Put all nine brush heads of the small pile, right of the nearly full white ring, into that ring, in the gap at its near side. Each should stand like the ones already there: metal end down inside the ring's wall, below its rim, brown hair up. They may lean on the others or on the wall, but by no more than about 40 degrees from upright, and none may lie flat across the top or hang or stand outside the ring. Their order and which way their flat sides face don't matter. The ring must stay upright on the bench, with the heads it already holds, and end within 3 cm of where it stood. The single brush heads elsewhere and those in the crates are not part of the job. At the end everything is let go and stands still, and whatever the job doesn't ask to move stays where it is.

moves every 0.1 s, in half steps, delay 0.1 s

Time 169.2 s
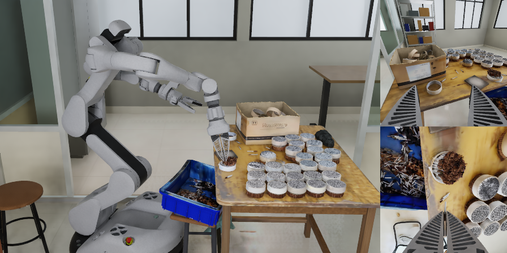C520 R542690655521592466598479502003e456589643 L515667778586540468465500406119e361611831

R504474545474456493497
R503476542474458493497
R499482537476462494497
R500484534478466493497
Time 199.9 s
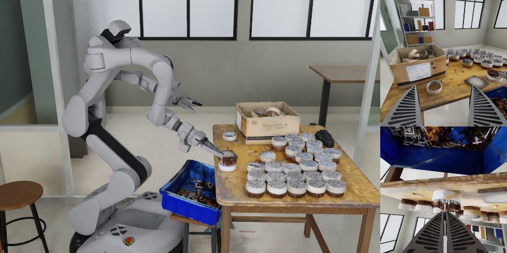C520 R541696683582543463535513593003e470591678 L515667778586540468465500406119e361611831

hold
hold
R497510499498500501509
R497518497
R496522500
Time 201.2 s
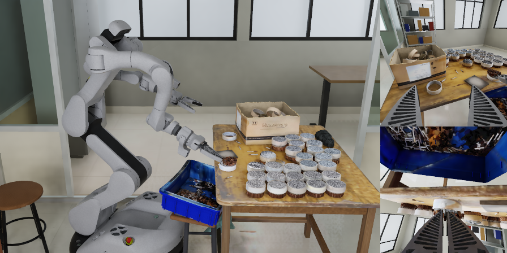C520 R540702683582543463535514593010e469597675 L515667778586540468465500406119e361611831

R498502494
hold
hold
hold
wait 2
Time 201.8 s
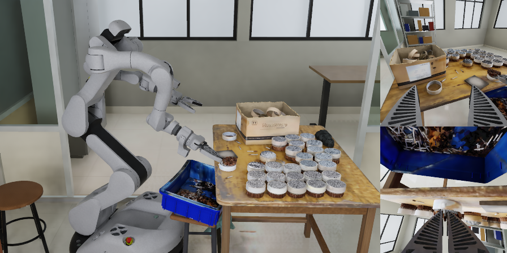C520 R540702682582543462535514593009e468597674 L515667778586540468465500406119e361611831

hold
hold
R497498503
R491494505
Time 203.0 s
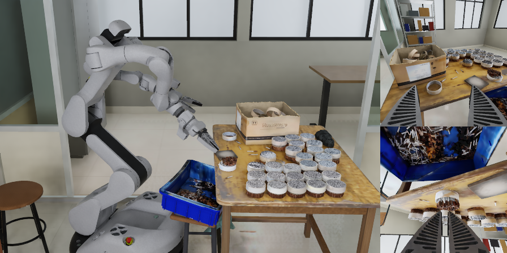C520 R535690685566561457554501584013e466585662 L515667778586540468465500406119e361611831

R506494419556582501500e470516434
R516496422557584498500
R513508414558588500500
R506522411558588502500
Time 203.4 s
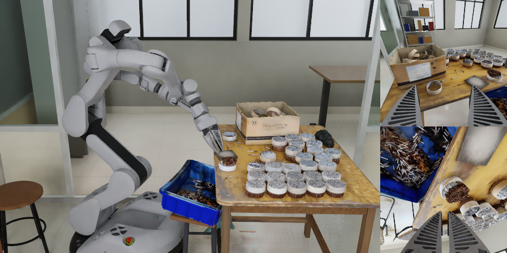C520 R539687672540580455590475536013e461590650 L515667778586540468465500406119e361611831

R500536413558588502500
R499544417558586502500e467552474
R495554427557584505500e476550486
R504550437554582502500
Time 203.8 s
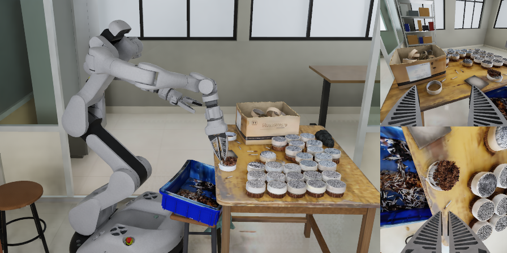C520 R541691657518596476591475467013e454601644 L515667778586540468465500406119e361611831

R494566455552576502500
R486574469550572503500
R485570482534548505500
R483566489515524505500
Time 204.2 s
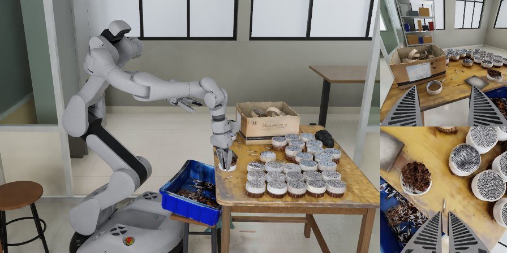C520 R541703647513599505559497419013e451612646 L515667778586540468465500406119e361611831

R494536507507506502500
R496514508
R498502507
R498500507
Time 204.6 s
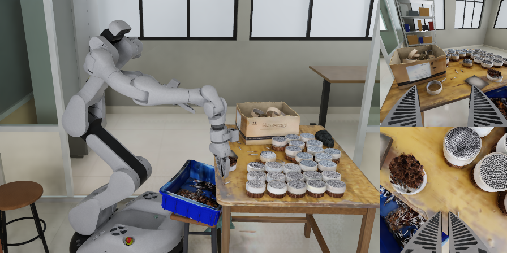C520 R541708647513599508557499418013e451615647 L515667778586540468465500406119e361611831

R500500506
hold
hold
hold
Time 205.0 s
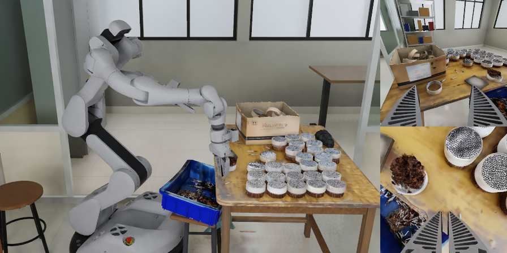C520 R541708648512599508557500418013e451615647 L515667778586540468465500406119e361611831

hold
R494494477
R487486454
R484490440500496500500
R486496439
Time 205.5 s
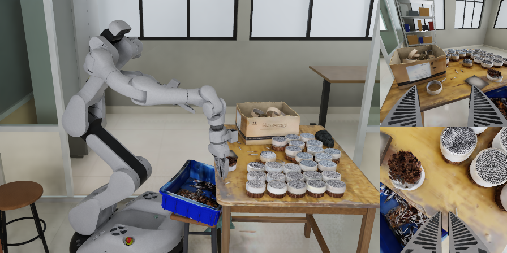C520 R539707643512599509557501418013e449614645 L515667778586540468465500406119e361611831

R489502442
R491508452497498499500
R494506472
R494504485
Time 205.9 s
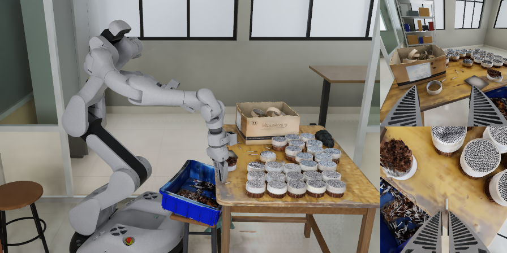C520 R538707634513599509559500419013e447614641 L515667778586540468465500406119e361611831

R495504493
R496504495
R495504493
R495504493
R497504497
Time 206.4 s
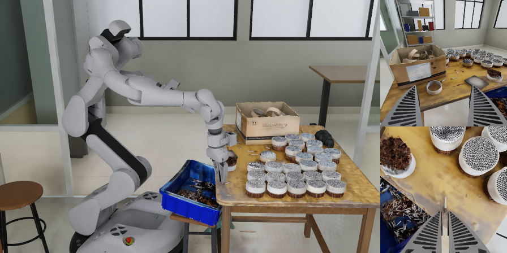C520 R537707633513599509559500419013e446614641 L515667778586540468465500406119e361611831

hold
hold
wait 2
R508500504
R516502509500498500500
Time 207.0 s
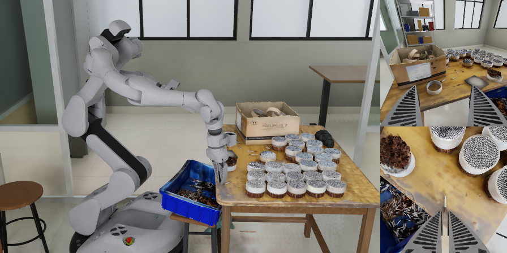C520 R537708633513599509559500419013e447614641 L515667778586540468465500406119e361611831

R520502514
R520498514
R516500509
R514500508
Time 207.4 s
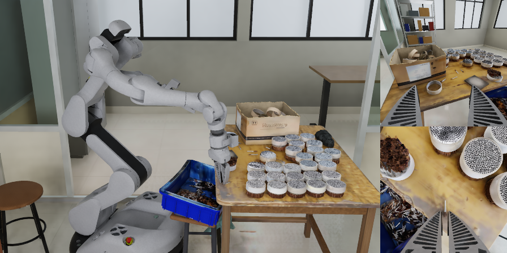C520 R539709635512599509559500420013e449614644 L515667778586540468465500406119e361611831

R508502505
R505502502
R503502501
R503504501
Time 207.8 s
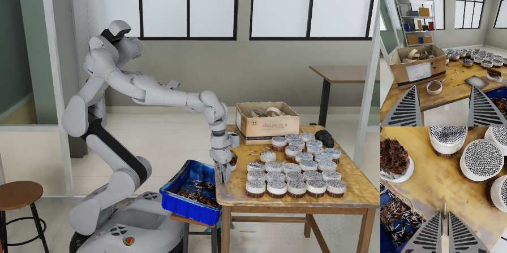C520 R541710635512599509560500420013e450614646 L515667778586540468465500406119e361611831

R503504501e505492502
R503504501e504490500
R505498502
R505500502
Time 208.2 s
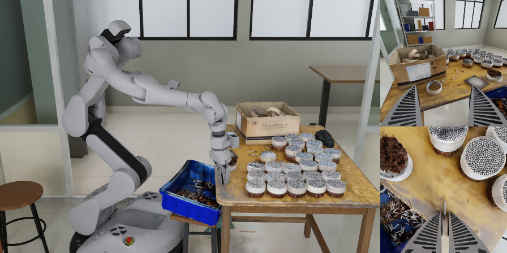C520 R540711635512599509560500420013e451613646 L515667778586540468465500406119e361611831

R505500502
R503500503
R504500505
R504500505
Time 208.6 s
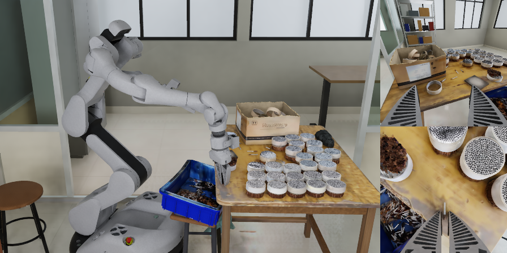C520 R540711635512599509559500420015e451613646 L515667778586540468465500406119e361611831

R503500503
R503500503
R504500505
R504500505
R504500505
R503500503
R503500503
R504500505
R504500505
R504500505
R504500505
R503500503500498500495
R503500503500498500495
R505500502500500500495
R503500501498500501495
R503498501497500499495
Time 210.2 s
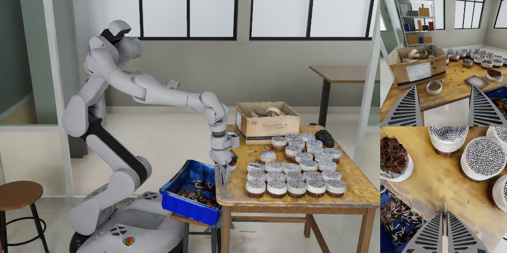C520 R540711636512599509560501420006e451613646 L515667778586540468465500406119e361611831

R504496499
hold
hold
R502498499502500499509
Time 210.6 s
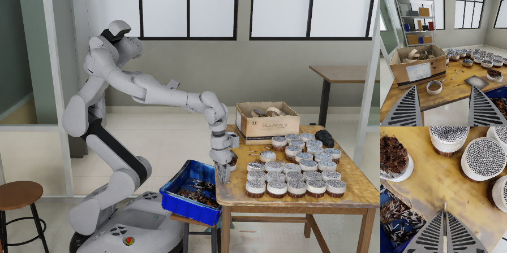C520 R540711636512599508560499420003e451613646 L515667778586540468465500406119e361611831

hold
hold
hold
hold
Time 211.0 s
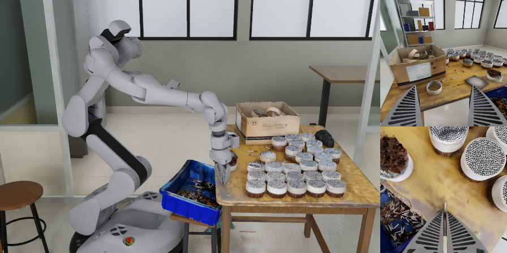C520 R540711635512599509560500420003e451613646 L515667778586540468465500406119e361611831

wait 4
R501502502
hold
hold
R501502502
R501504502
hold
hold
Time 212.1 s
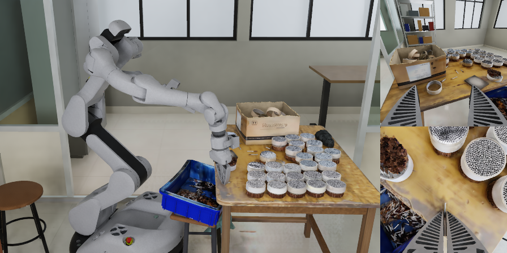C520 R541711636512599509560500420003e451613646 L515667778586540468465500406119e361611831

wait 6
R500502500
hold
hold
hold
hold
hold
R500502500498500501490
hold
hold
hold
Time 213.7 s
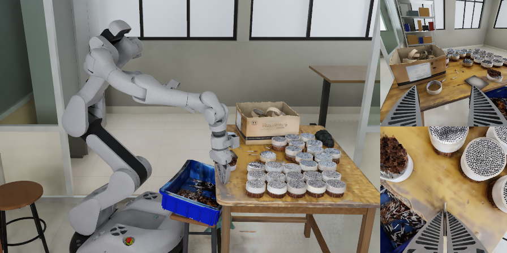C520 R541711636512599509560500420003e451613646 L515667778586540468465500406119e361611831

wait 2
R500500500
R500498500
R500492500
R500486500
R499480496498496501497
R499478496494492500497
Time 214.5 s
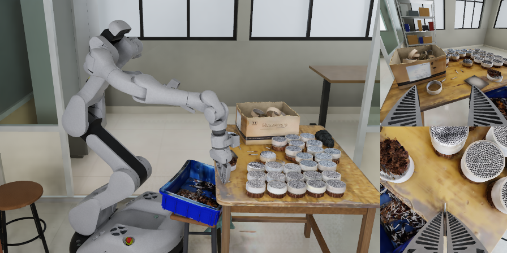C520 R541709636512599509560500420003e451613645 L515667778586540468465500406119e361611831

R502474495487482500497
R504474492483476500497
R508470497480470499497
R506468500480466497497
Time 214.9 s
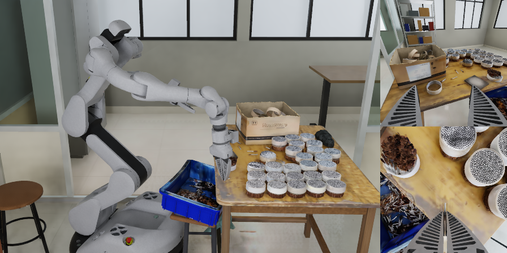C520 R541705636511599502570493429003e450610643 L515667778586540468465500406119e361611831

R508464505480466497497
R507464506478466498497
R507464512476464498497e498460482
R508466516475464496497e499458481
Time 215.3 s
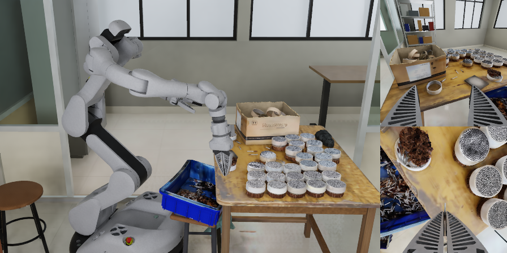C520 R541699638513598488587483453003e449604639 L515667778586540468465500406119e361611831

R512460521476464494497
R510464522475464494497
R505468526473464495497
R505470530473464495497
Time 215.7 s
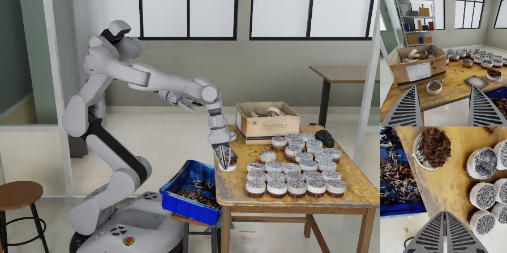C520 R543693643521595475595474480003e449598637 L515667778586540468465500406119e361611831

R506472534475466494497
R506476534476468494497
R504480535476470494497
R504480535476472494497
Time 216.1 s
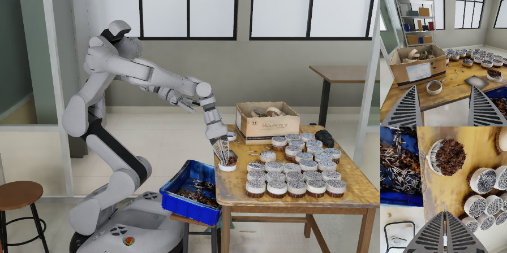C520 R543690649529590466595470504003e450594637 L515667778586540468465500406119e361611831

R504482535476472494497
R503482537477472496497
R502484540477472496497e523466523
R502484540476472494497
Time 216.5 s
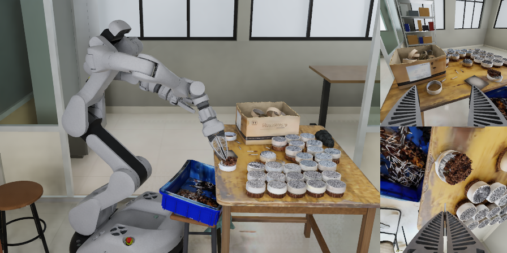C520 R543688656539583459592470527003e453590639 L515667778586540468465500406119e361611831

R503482544474472493497
R501482544474470493497
R498486548475470494497
R498488548472472493497
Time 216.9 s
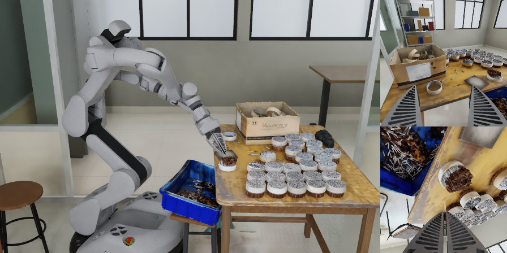C520 R542686666552572454581475552003e459585648 L515667778586540468465500406119e361611831

R498492548472474493497
R498494548475474494497
R498498541477478496497
R499500537480480497497
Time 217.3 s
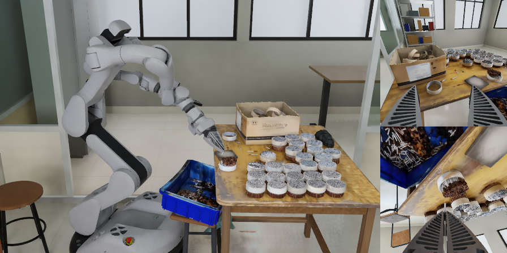C520 R541686674561563452572482567003e465583658 L515667778586540468465500406119e361611831

R501504532482482496497
R503506525482484496497
R501510521482486496497
R501512519484486497497
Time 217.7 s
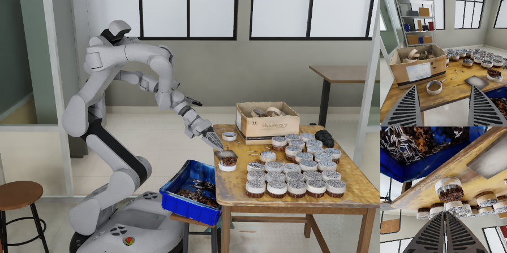C520 R541687679568555452563491577003e468583668 L515667778586540468465500406119e361611831

R502514516486488497497
R504514511486488497497
R503516508485488499497
R501516508485490499497
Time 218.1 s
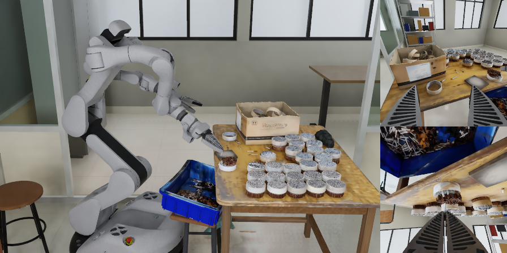C520 R541690682573549452555499583003e470587676 L515667778586540468465500406119e361611831

R503516508487490499497
R503516509487488499497
R503514508485490499497
R503514508485490499497
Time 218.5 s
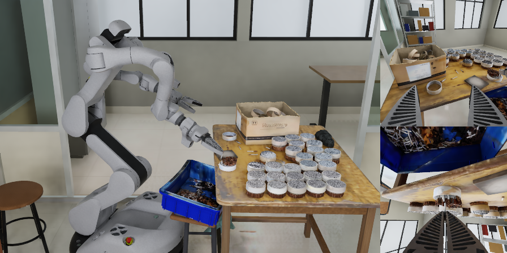C520 R541693683576544452550506586003e470590681 L515667778586540468465500406119e361611831

R503516508487490500497
R502516506491492499497
R501510504496496500497
hold
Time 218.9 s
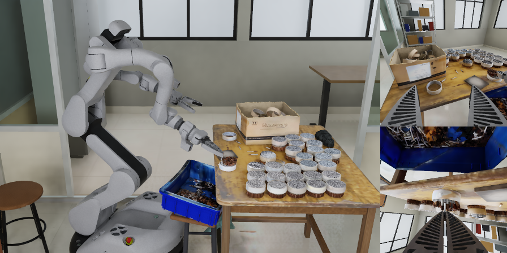C520 R542696684579541453546513588003e470593685 L515667778586540468465500406119e361611831

hold
hold
R504506499499500498509
R504512500
R499514498
